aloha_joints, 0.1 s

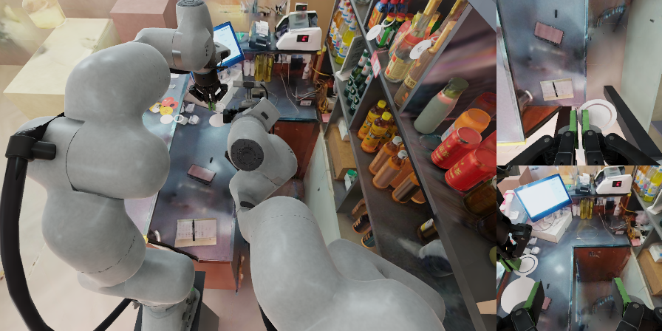R joints -31 -44 68 -150 1 180 47, 494 41 388, 88 3 -48, 4 -100 0, 83. L joints -5 3 -4 -109 -3 112 -9, 569 172 325, 0 -4 -100, 4 -100 4, 7. Camera -123 13 991, 55 2 -83, 4 -100 0
[-0.095, 0.058, -0.062, -1.900, -0.046, 1.960, -0.159, 0.08, -0.537, -0.766, 1.181, -2.610, 0.019, 3.149, 0.816, 0.95]

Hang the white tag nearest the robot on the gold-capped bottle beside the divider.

[-0.114, 0.165, -0.077, -1.687, 0.004, 1.837, -0.112, 0.00, -0.666, -0.849, 1.309, -2.539, 0.034, 3.180, 0.898, 0.95]
